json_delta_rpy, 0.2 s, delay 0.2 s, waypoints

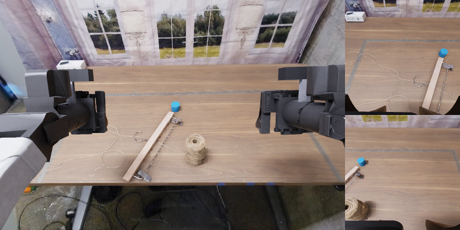R 345 -230 243, 78 4 -63, 4 -100 -2, 74. L 361 253 242, 81 0 -59, 0 -100 0, 56. Camera 8 36 647, 69 0 -73, -1 -100 -2

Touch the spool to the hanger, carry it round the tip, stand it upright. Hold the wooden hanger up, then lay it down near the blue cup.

{"right": {"position": {"x": -1.9, "y": 59.6, "z": -50.7}, "rotation": {"roll": -0.3, "pitch": 2.1, "yaw": 5.0}}, "left": {"position": {"x": 9.2, "y": -35.3, "z": -77.4}, "rotation": {"roll": -0.5, "pitch": 2.6, "yaw": -6.6}, "grip": 0.71}}
